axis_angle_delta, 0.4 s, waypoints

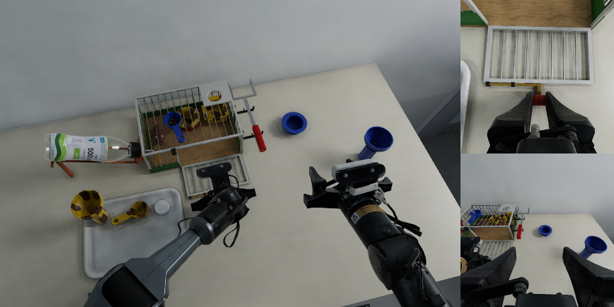R 304 -302 258, 89 -1 -46, 0 -100 1, 75. L 383 -82 20, 44 1 -90, 4 -100 0, 22. Camera 68 -40 864, 46 -10 -88, -21 -98 0

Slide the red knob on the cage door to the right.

left position: -0.1 -0.5 0.5; rotation: -0.05 0.70 -0.71 0.6; gripper: 4.0
